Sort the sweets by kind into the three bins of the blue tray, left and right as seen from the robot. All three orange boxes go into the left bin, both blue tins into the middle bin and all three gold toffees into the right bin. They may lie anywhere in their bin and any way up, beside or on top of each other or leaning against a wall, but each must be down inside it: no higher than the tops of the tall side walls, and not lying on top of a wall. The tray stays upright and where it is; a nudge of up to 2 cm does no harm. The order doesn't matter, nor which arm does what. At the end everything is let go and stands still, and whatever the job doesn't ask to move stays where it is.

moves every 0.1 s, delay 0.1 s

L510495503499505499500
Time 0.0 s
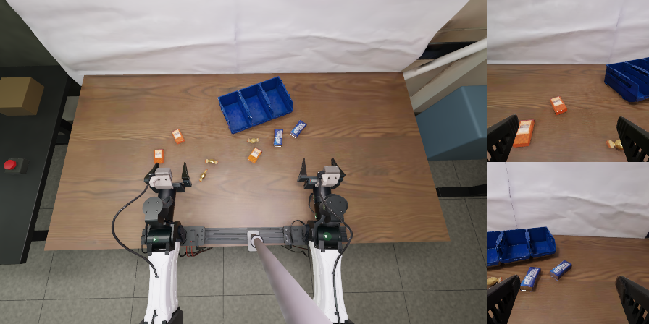C573 R563679308503508600600494497094 L435683306499515599600501501094

L521490505498509498500
L536492511492515498472
L544490515489517498472
L556494520479520501486
L565499522472522503500
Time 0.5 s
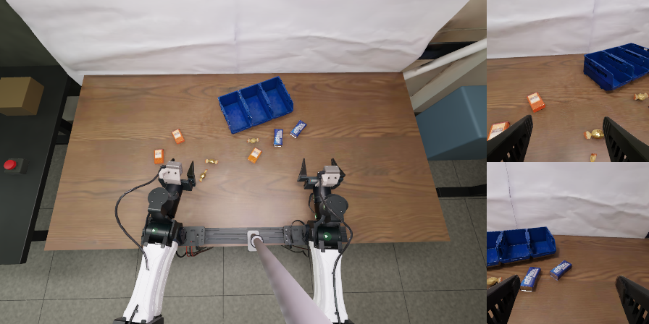C573 R563679308503508600600494497094 L450686310520533592598498479067

L573499525466521507500
L576499526464519509500
L577496528465515512500
L576495529468512514500
L573495529473510514500
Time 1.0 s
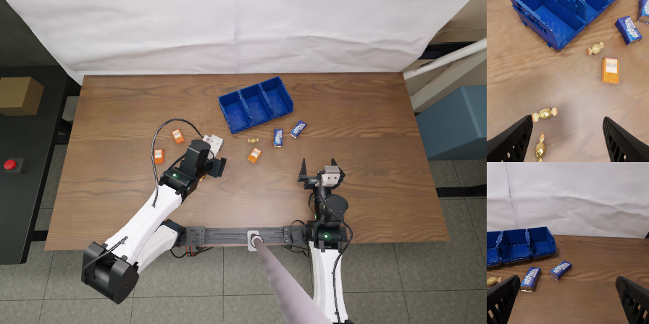C573 R563679308503508600600494497094 L478691316530581551589495455067

L570498528476508514500
L565504526481506514500
L564509525484505513500
L553517522489503511500
L544525520494501510500
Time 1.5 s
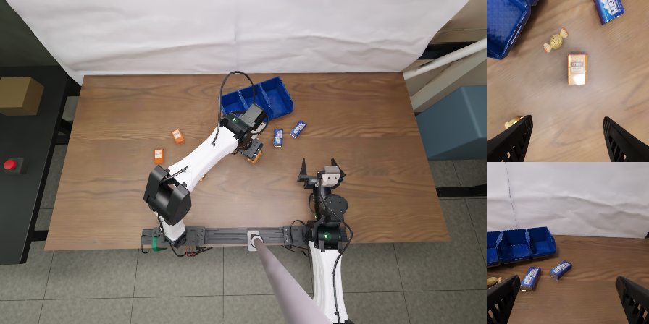C573 R563679308503508600600494497094 L507695325511599511583497444067

L524530512497500508500
L510532507498499506500
L501530505498499504500
L500530506497499502500
L498531503496499502500
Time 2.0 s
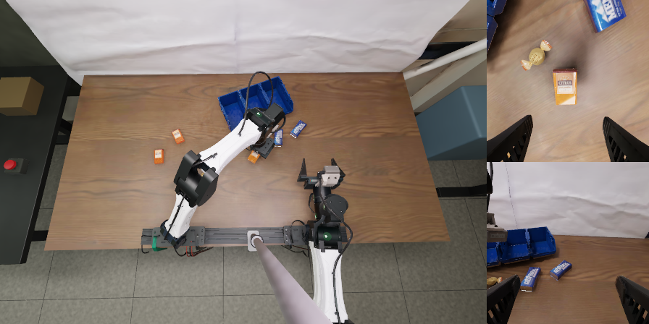C573 R563679308503508600600494497094 L513705327504600506583500444067

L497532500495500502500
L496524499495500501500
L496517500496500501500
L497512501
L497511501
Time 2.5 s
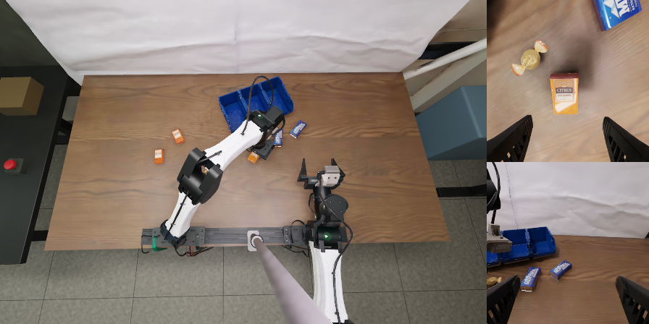C573 R563679308503508600600494497094 L512711327503600504583500444067

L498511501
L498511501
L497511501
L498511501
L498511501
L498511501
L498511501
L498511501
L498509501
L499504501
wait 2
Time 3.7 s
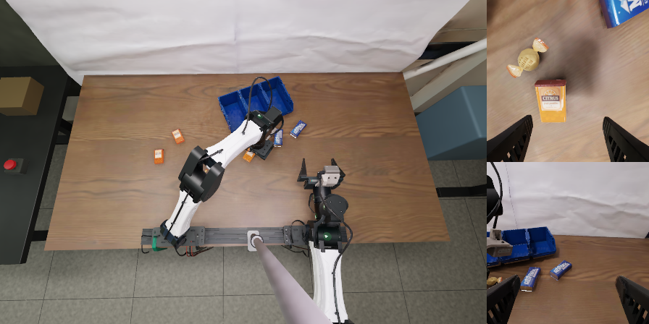C573 R563679308503508600600494497094 L512713327502600502583499444067

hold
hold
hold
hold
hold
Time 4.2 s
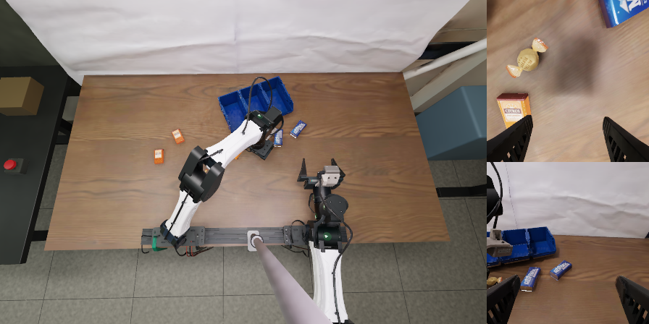C573 R563679308503508600600494497094 L512713327502600501583499444067

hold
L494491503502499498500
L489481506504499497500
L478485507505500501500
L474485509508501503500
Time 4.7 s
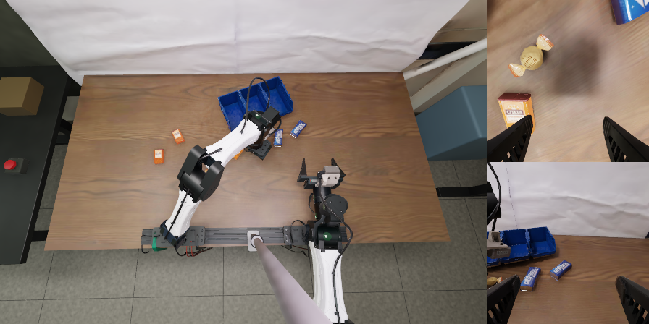C573 R563679308503508600600494497094 L508715328502600500583499445067

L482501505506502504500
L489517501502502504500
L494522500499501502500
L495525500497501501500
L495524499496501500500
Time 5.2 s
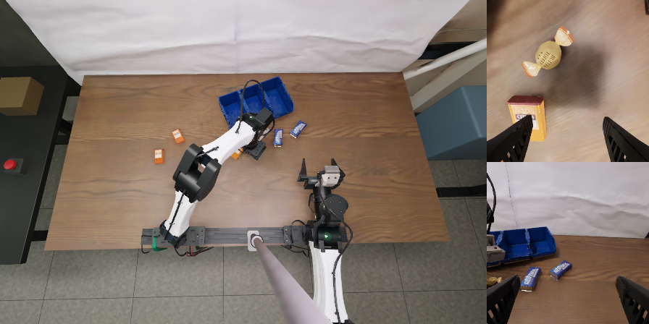C573 R563679308503508600600494497094 L505719330501600503583501444067

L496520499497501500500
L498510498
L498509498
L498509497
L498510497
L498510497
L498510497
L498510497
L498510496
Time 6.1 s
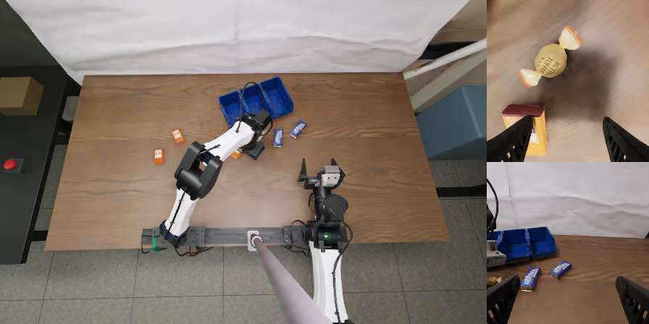C573 R563679308503508600600494497094 L504723331501600502582501443067

L501490500500501498500
L503470504503501496500
L493457507503502496500
L483444510505503496500
L474451515508502498500
L470465516511502501500
L477496506505502504500
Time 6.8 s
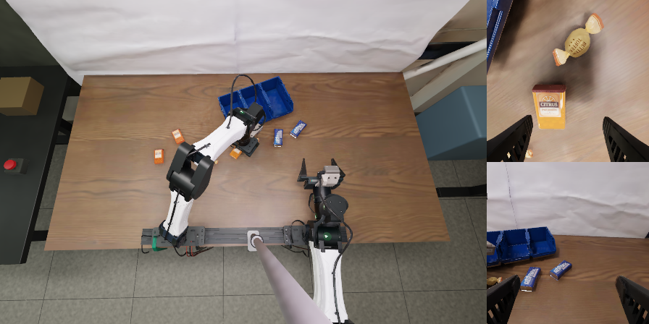C573 R563679308503508600600494497094 L496714333502600503582500443067

L486521498499502505500
L494527497497501503500
L495530498496501501500
L495526498497501500500
L496519500498500499500
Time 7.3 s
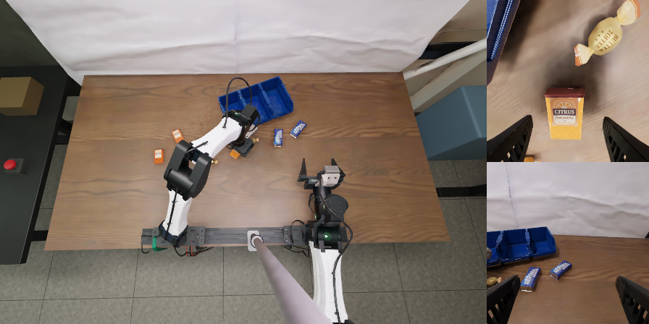C573 R563679308503508600600494497094 L493722333500600502581501442067

L499510499
L500505497
L500503497
L499502497
L499502497
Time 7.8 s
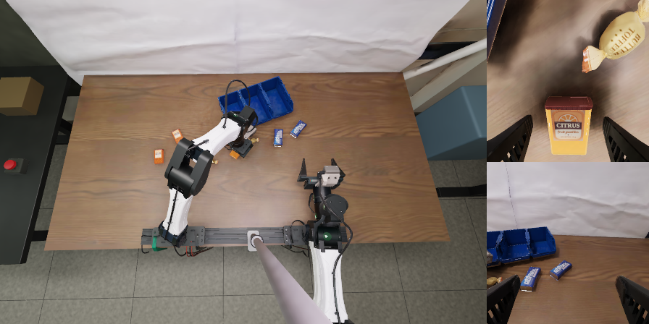C573 R563679308503508600600494497094 L492725334501600501581500442067

L499502497
L499502498
L500501498
L500501498
L500501498
L500501498
L500501498
L500501498
hold
L500499500500500500460
L501497501500500499460
L502495502501501499460
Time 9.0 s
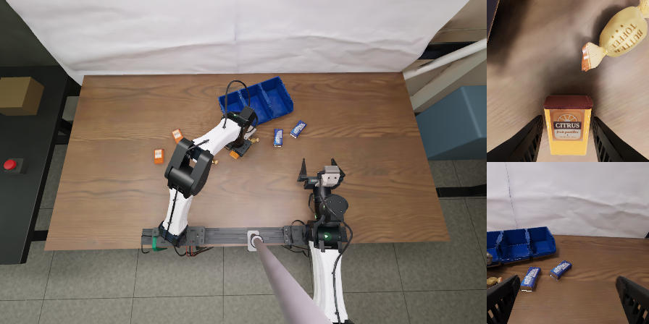C573 R563679308503508600600494497094 L492725333501600500581499442038

L502493503502501499464
L502491504502500499464
L502490505503500499464
L500479504504501499490
L498469503506502499490
L498452509512506497490
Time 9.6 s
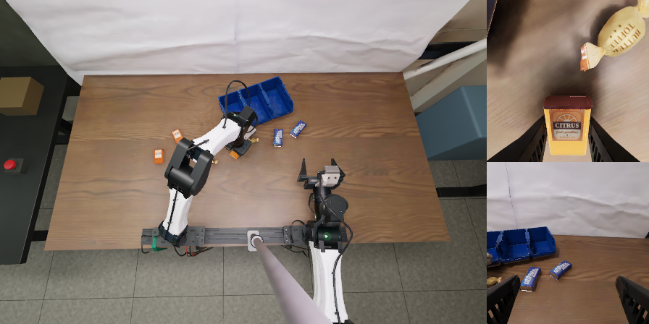C573 R563679308503508600600494497094 L492725333501600500581499441038

L499435517518509495490
L499420535523515496490
L497414550527519498490
L494431567524522504490
L492447573519524510490
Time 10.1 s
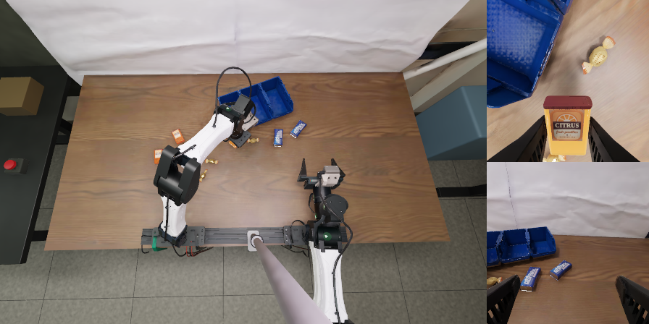C573 R563679308503508600600494497094 L493703344509598520570508429038

L493473573513523513490
L492501566507522516490
L497525546503519517490
L504532533503517516490
L503530516501511513490
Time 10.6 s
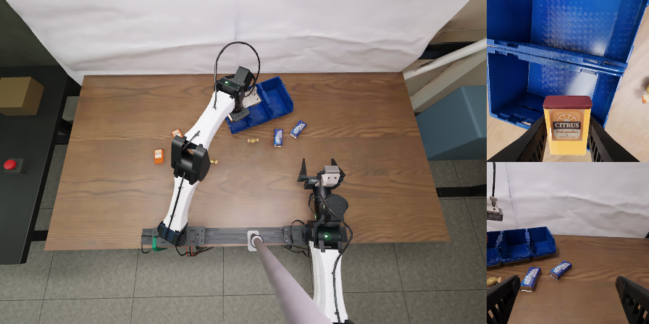C573 R563679308503508600600494497094 L492704367501597526549522416038

L501526509500507509490
L499522505500504505490
L500519506500503502490
L499518505499502501490
L499522500497502500490
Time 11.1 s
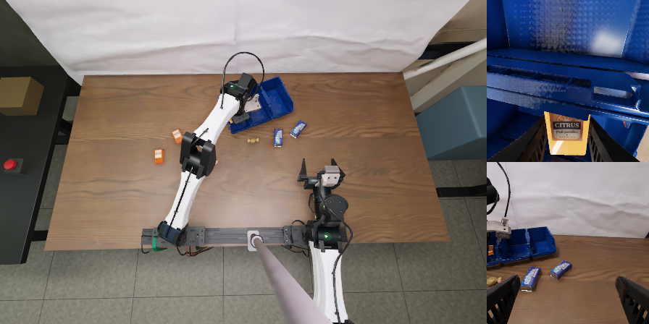C573 R563679308503508600600494497094 L491717370496597523541522412038

L500516501
L499506501
hold
hold
hold
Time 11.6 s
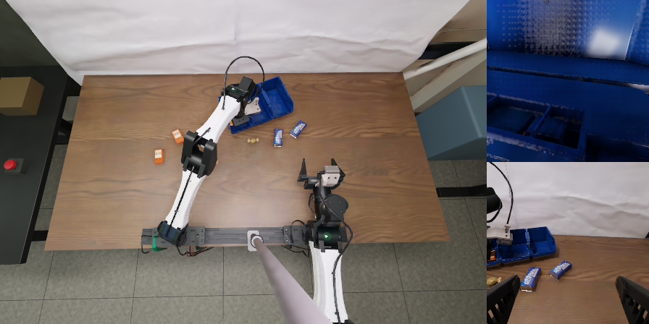C573 R563679308503508600600494497094 L491722370496598521540521411037

hold
L500496502501500500514
L501492503502500500514
R490496499499496502500 L502488503503500499513
R481493499498492504500 L502485504503500499500
R464493499493485509460 L502470505505499498500
R453489499491481513460 L502455505506498497500
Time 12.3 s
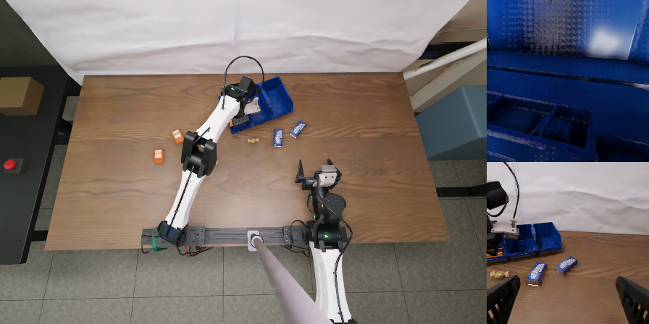C573 R557682308494515599600497506073 L491722370495598520540521411050

R436489499483477519476 L498438502506496496500
R425492499475476522494 L494425501507494495500
R419494500466481523500 L478422491506489494500
R418494501461487523500 L465420484506485494500
R418494502457496519500 L449426474504480493516
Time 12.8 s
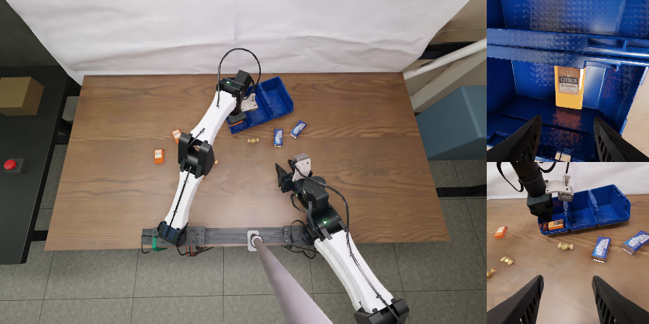C573 R529686306460545580592522533049 L486709366494598517544518412050

R418493502456503516500 L441437470504477493516
R416493503456511510500 L436456466502473493508
R415492503458517506500 L435468465501471493500
R414492504462522502500 L435477464500469493500
R415494504466525498500 L434481464501468493500
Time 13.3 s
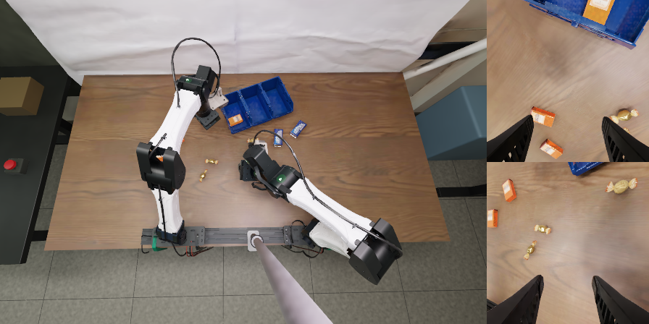C573 R497691305462585536592539507049 L458693352495599513570513430065

R419496504473525496500 L434483464502466493500
R422499504478525494500 L435484464502465494500
R430503503483522494500 L435488465502464494500
R434507503488520495500 L435492466503463495500
R448514504489516497500 L438500469503465496500
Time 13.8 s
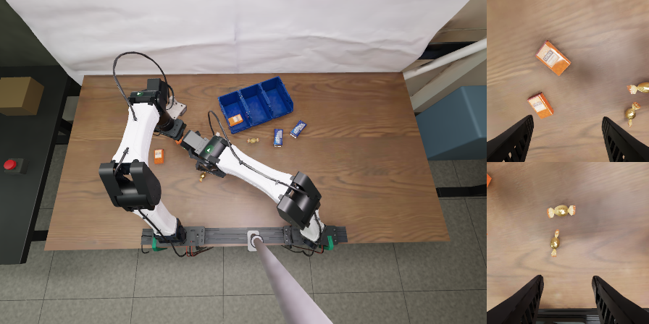C573 R465695305486599508594516468049 L425693335497600506596505474065

R458520506490513499500 L441506471503466497500
R475525504492509499500 L457521480500475500500
R487529501494506498500 L471533487497482502500
R494528499498504496500 L488530495497490502500
R495527500501502496500 L498527497496495500500
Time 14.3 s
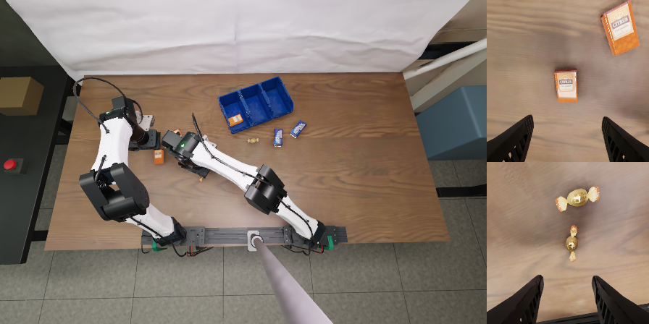C573 R455706306492600499590507457049 L407703329497600505600503504065

R496525500503501496500 L498522497497496499500
R498524499503501495500 L497520498498497498500
R502520499503501494500 L497519497498497498500
R502515501502501495500 L499517497498498497500
R502510502502500497500 L501509499
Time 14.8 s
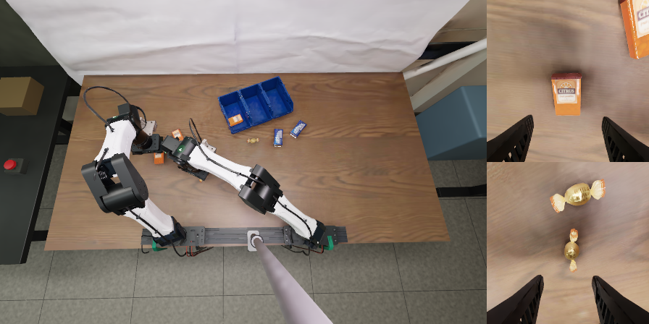C573 R454713305495600499590504456049 L406714327499600501600501508065

R501508502502500497500 L501503500
R501507502502500498500
R501507502502500498500
R501507502502500498500
R502506501502500497500
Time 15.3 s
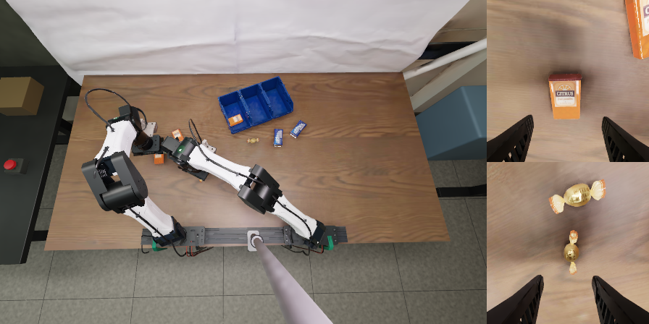C573 R454713305495600500590504456049 L406715327500600500600500508065

R502506501502500497500
R502506501502500497500
R502506501502500498500
R501506501502500498500
R501506501
R500504501
R500504501
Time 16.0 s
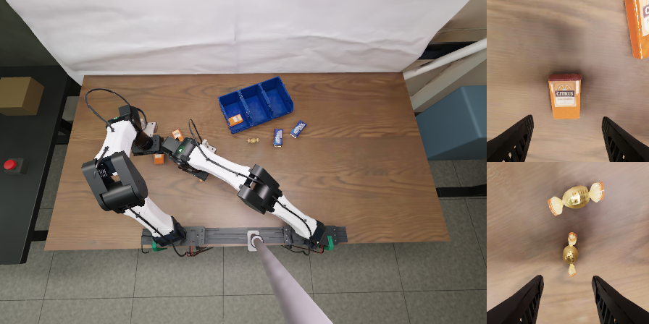C573 R455714305496600500590504456049 L407715327501600500600499508065

R500504500
R500504500
R500504500
R501504500
R501504500
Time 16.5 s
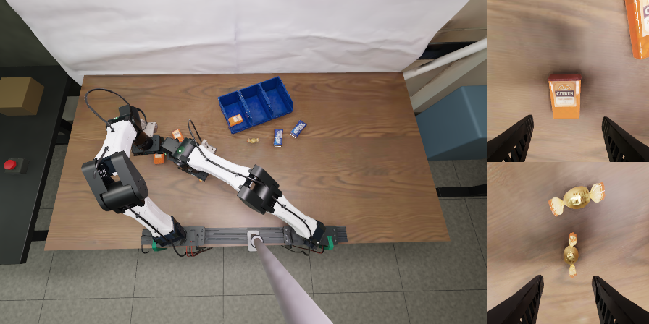C573 R455714306496600501590504456049 L407715327501600500600499508065

R501504500
R501503500
R501503500
R501503500
R500503500
R500503500
R500503500
R500503500
R500502500
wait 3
R500507498500499499500 L499506498500498500500
R501513497499497498500 L497512497500496500500
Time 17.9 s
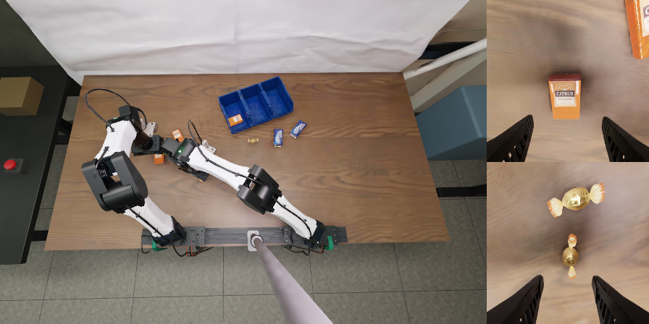C573 R454715306497600502590504456049 L406715328500600501600500508065

R501519496499498497500 L498518495499496500500
R502522497499498497500 L499521495498497499500
R502523499499498498500 L501524495497498499500
R502523499499499498500 L502527495496499499500
R501519500 L502525495497500499500
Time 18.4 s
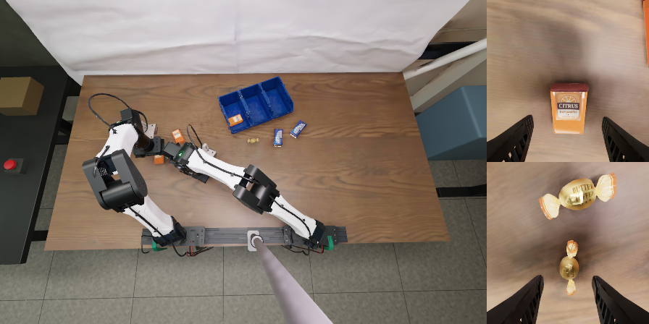C573 R454722305499600501590501457049 L405720328500600503599500512065

R501516500499500498500 L501521497497501499500
R499506501500500500460 L501514497497501499500
R498497502501500501460 L501509497
R498491502501500502473 L501506497
R497488502501500503482 L501505498
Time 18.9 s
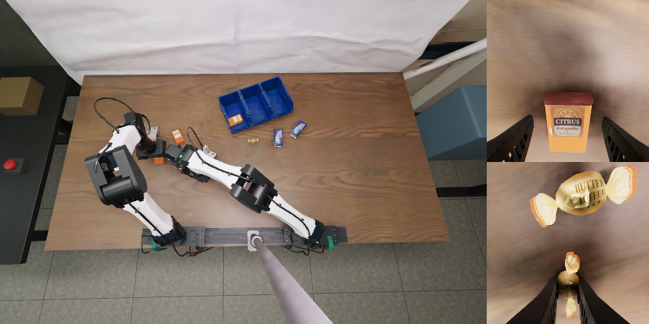C573 R454727305500600500590500457019 L406725328500600502599500512065

R500476505502500503482 L501505498
R504465507502500504482 L501505498
R511454518504503508490 L501505498
R517442527505505512490 L501505498
R531436544508510516490 L500504498
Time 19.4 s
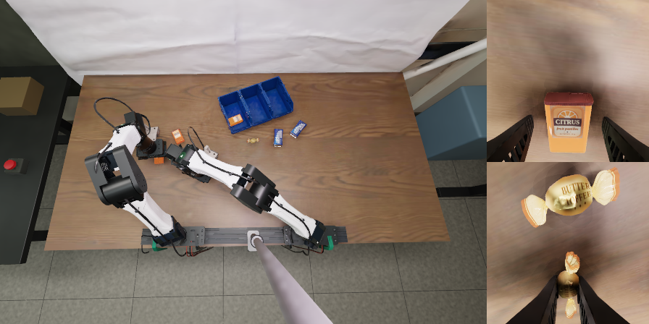C573 R457725305500600500590500456019 L406726327500600501599500512065

R542438556510513517490 L500503498
R552448559510515516490
R555456558510514514490
R556462556510514513490 L500500499
R555463555510513512490
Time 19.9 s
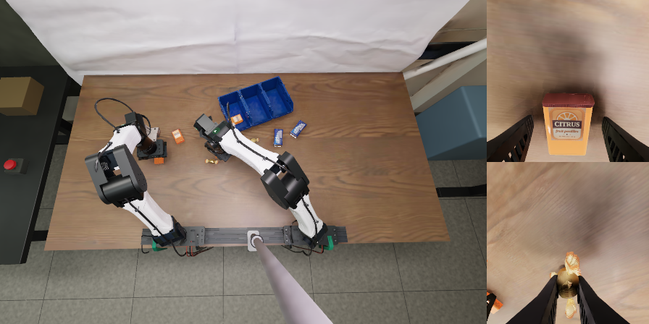C573 R476711329485598515575521438019 L406726327501600500599499512065

R555462555511512511490
R554461556511512510490
R553465558510511509490
R551470561509511507490
R550466563509510507490 L500500499500501500460
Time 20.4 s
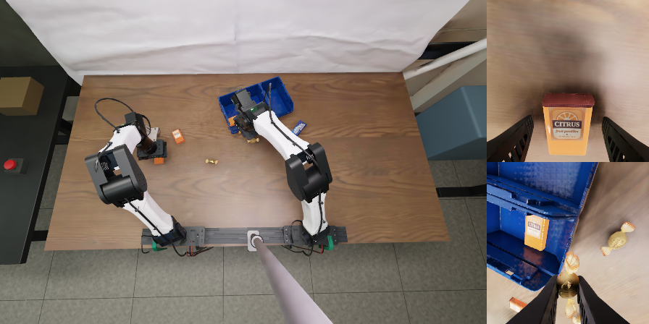C573 R503705355483594530555534424019 L406726327501600500599499512065

R549467563509509506490 L500500499500501500460
R552476559505509503490 L500500499500500500460
R553481559503509502490 L500500499500500500464
R551488560503508502490 L500500499500500500464
R549493558503507503490 L500500499500500500464
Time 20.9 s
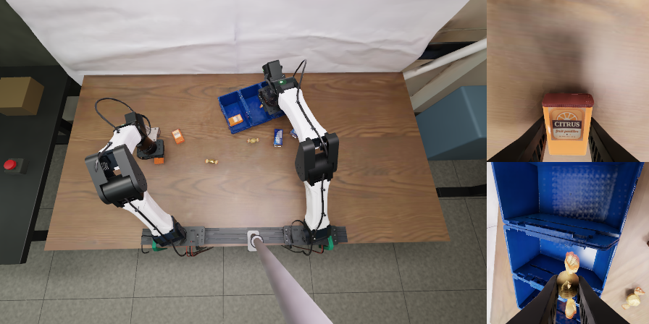C573 R526699380488592538539539417019 L406726327501600500599499511037

R535510545502503504490
R521524535502499506490
R507531516499496505490
R499531506497495504490
R494524502498496502490
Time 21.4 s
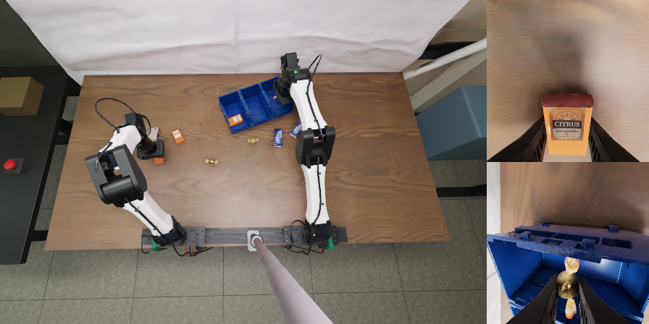C573 R537712392489593535533537413019 L406726327501600500599499511037

R493525500498497500490
R495525499498499499490
R495526497497499498490
R497517498498499498490
R499507499
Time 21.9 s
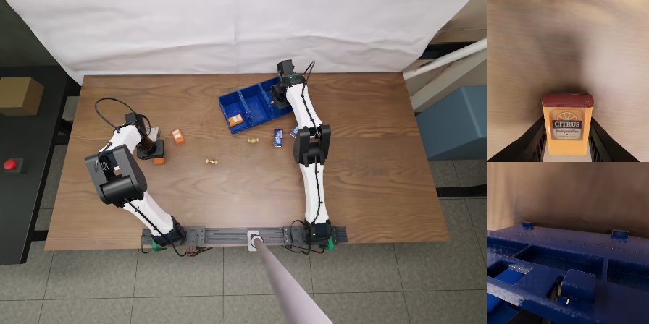C573 R535722392489594532535534413019 L406726327501600500599499511037

hold
R501499501
hold
hold
R501498500
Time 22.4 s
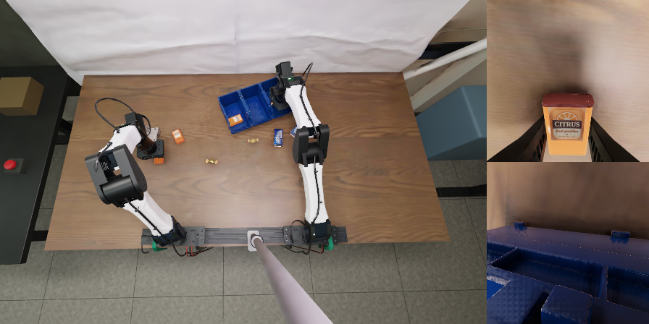C573 R535722392490594532535534413019 L406726327501600500599499511037

R501498500
R500497500
R500495501
R500495502
R500495502
R500495502
R500495502
R500495502
R500495502
R500495502
R500495502
R500495502
R500495502
R500495502
R500495502
R500495502
R500495502
R500495502
R500498504502500500514 L500483506503502502490
R499501506503500500514 L501467512506503504490
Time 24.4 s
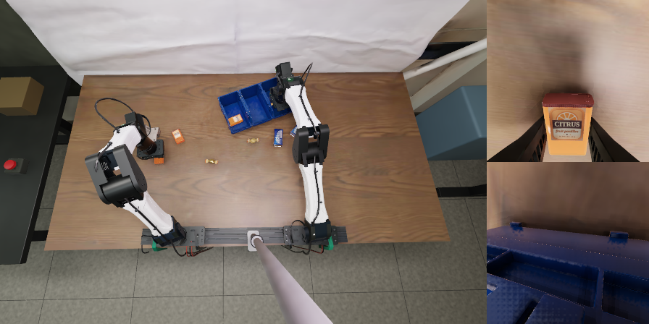C573 R536723391490594532535533412019 L406726327501600501599499511037

R500497507503500501512 L514454518507510505490
R500495504 L526444527509516507490
R500484500502500501500 L546444540510526508490
R500474500504501501500 L560448546511532509490
R500461491505503502500 L569461545509536509490
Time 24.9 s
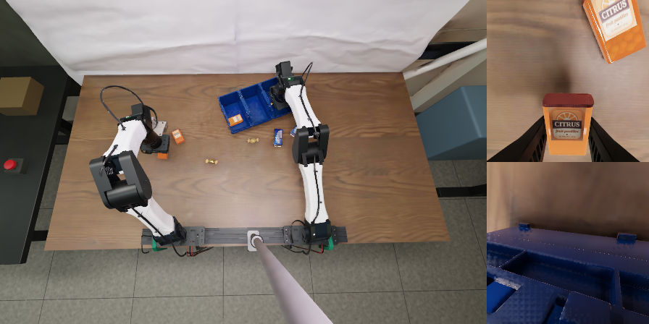C573 R535723393490594534535535413032 L417715331499600503600501493037

R500444484507506504500 L572472543507538509490
R500427469507511505500 L572474543508538510490
R499423455506514506500 L573478543508538510490
R499434439498517505540 L573478541508536510490
R500446432491519504540 L573476542509534510490
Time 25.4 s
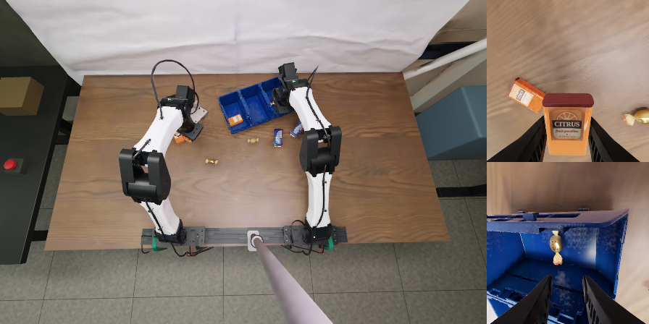C573 R536706377490593535523536410053 L451705347494599514580513441037

R501464428485520502540 L574475542510532509490
R501476429483519500523 L575477542510530509490
R503505447482516500511 L576482541510527508490
R504529465482512501500 L576488540510525507490
R504529481488508501500 L559503532508517507490
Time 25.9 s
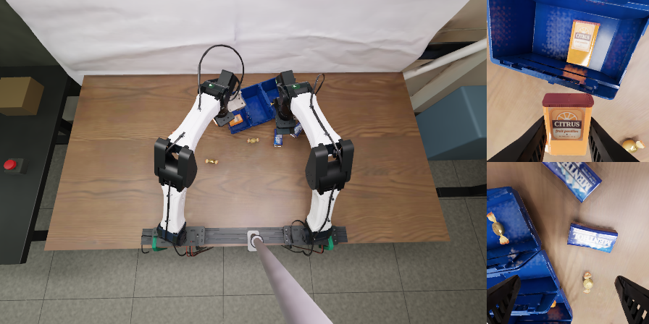C573 R536702353496599512505512401093 L482700363494597525549525417037

R501524487491505501500 L543515524508510507490
R499523490493503500500 L520525512503505507490
R498524492494502499500 L507528506501502507490
R498527492495502498500 L502526506500501504490
R499527493496502498500 L501527505499501502490
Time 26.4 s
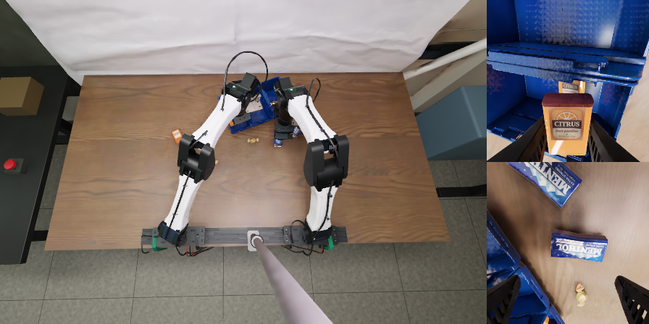C573 R536711350498600504501504400093 L491710367491596528540529413037

R499518493497501498500 L501529501497501501490
R501511494497501498500 L500530499495501501490
R501506495 L500520500497501500490
R501505496 L501510502
R501505496 L502503502
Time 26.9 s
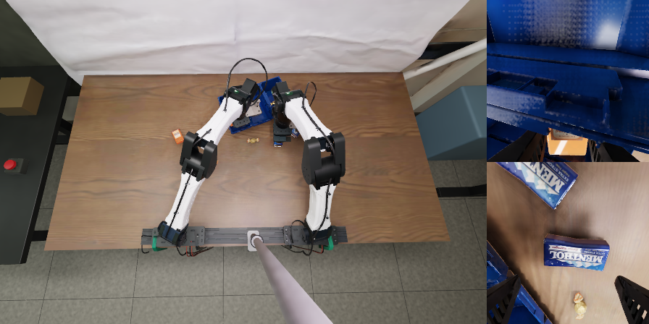C573 R536714349499600503501503400093 L491719367489596524538526411037

R501505496 L503501501
R501504496 L503501501
R501504496 L504499502
R501504496 L504498502
R501504496 L504498502
R501504496 L504498502
R501504496 L504498502
R500504497 L504498502
